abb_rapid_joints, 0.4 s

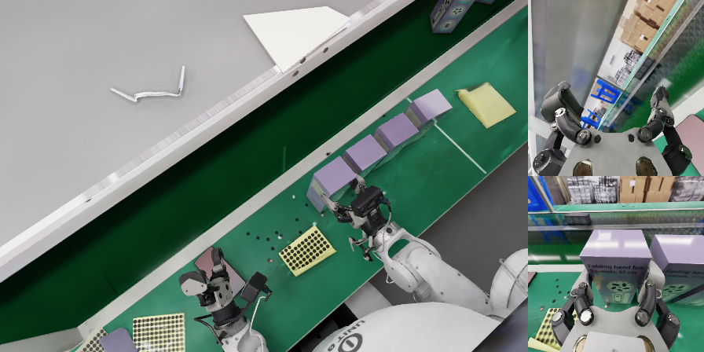R joints -134 -85 90 -127 -87 2 -7, 321 -240 159, 99 1 -14, 1 -100 0, 81. L joints 101 -70 -56 -96 151 47 -6, 375 121 180, 93 -22 31, 17 -48 -86, 120. Camera 254 38 919, 25 -19 -95, -61 -80 0
T_ROB_R: MoveAbsJ [-133.6,-85.4,90.1,-127.0,-87.0,2.4,-7.1], vmax, fine, tool0;
T_ROB_R: g_MoveTo 81.0;
T_ROB_L: MoveAbsJ [101.1,-70.2,-55.6,-95.7,150.5,46.6,-6.4], vmax, fine, tool0;
T_ROB_L: g_MoveTo 119.7;

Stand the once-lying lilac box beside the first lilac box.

T_ROB_R: MoveAbsJ [-132.4,-85.7,89.9,-124.4,-87.4,2.6,-8.9], vmax, fine, tool0;
T_ROB_R: g_MoveTo 40.6;
T_ROB_L: MoveAbsJ [101.7,-71.0,-56.6,-95.8,150.6,46.1,-5.2], vmax, fine, tool0;
T_ROB_L: g_MoveTo 119.9;
